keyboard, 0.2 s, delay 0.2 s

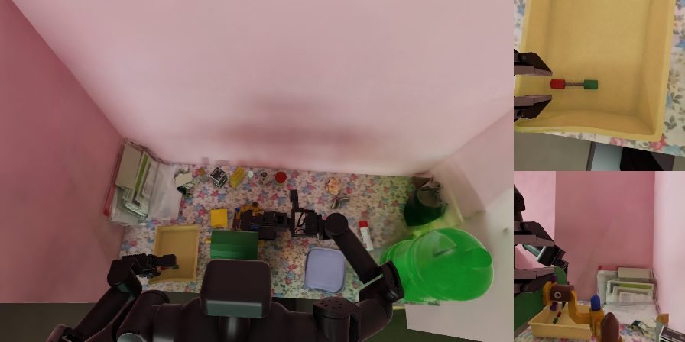R -5 1092 275, -100 1 5, 1 100 2, 31. L -417 1347 133, 9 100 1, 11 0 -99, 26. Camera 1399, 0 92 40, 100 -1 0

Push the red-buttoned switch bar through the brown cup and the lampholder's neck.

L> d1 f8 x1
